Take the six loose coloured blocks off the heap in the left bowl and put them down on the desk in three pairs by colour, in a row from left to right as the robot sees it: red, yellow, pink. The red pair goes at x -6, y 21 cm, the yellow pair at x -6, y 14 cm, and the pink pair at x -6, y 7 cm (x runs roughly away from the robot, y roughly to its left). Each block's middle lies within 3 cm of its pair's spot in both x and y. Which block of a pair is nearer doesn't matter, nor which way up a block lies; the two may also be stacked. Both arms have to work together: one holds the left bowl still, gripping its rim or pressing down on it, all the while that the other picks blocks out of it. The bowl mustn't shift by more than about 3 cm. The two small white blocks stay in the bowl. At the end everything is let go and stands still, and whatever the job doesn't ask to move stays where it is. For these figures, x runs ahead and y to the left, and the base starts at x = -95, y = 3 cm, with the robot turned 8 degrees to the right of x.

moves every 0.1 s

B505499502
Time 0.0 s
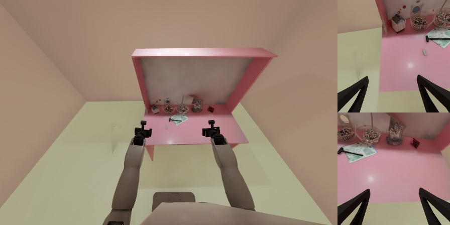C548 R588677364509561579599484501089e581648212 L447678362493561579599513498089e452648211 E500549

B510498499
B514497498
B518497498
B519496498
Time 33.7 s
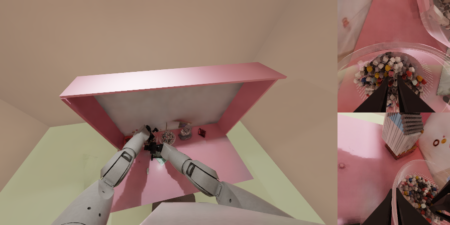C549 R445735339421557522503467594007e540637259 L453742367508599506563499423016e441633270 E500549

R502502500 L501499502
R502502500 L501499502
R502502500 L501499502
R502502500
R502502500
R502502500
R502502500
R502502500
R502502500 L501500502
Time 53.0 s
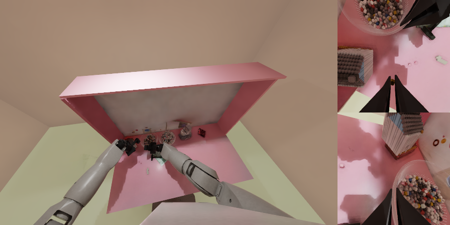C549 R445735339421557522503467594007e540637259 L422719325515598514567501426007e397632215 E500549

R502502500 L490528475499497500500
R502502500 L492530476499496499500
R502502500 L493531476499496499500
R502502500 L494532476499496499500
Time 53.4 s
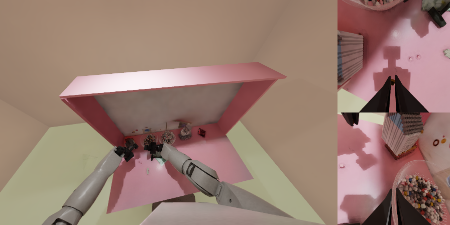C549 R445735339421557522503467594007e540637259 L417730317514598515571501429007e400634209 E500549

R502502500 L494532478499496499500e515510486
R502502500 L495529481500496499500
R502502500 L498520487
R502502500 L500517489
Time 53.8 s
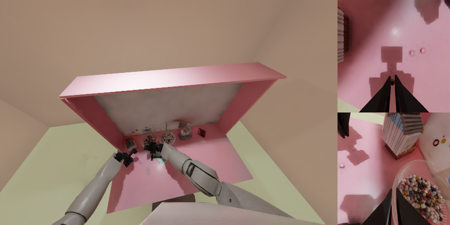C549 R445735339421557522503467594007e540637259 L415739310514598516573501432007e404637205 E500549

R502502500 L498516493
R502502500 L498516495
R502502500 L499513496
R502502500 L500510498
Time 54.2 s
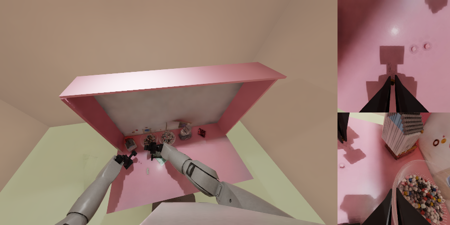C549 R445735339421557522503467594007e540637259 L413745308514598516574500432007e406638205 E500549

R502502500 L501508499
R502502500 L500507499
R502502500 L500507499
R502502500 L500507498
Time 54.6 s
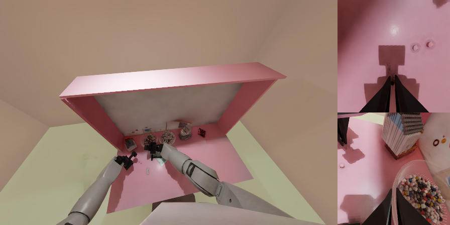C549 R445735339421557522503467594007e540637259 L413748307514598516574500433007e407638205 E500549

R502502500 L500506499
R502502500 L501504500500500500514
R502502500 L501502501500500500511
R502502500 L501500502500500500506
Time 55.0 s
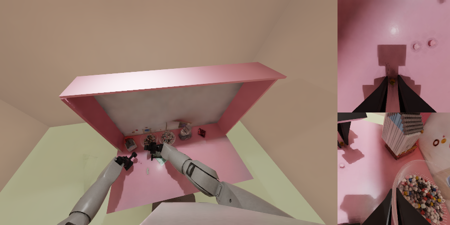C549 R445735339421557522503467594007e540637259 L413749307514598515574500432017e407639206 E500549

R502502500
R502502500
R502502500
R502502500
R502502500
R502502500
R502502500
R502502500
R502502500
R502502500
R502502500
R502502500 L501485501
R502502500 L501471502
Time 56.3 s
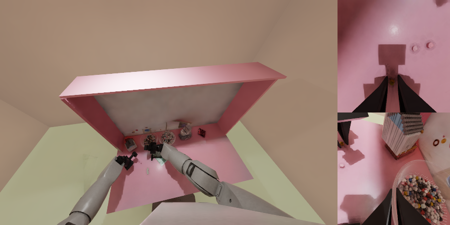C549 R445735339421557522503467594007e540637259 L415746307514598515574500433017e406638206 E500549

R502502500 L503463507499502500500
R502502500 L496463511498503501500
R502502500 L497465517498504502500
R502502500 L500465523499504502500
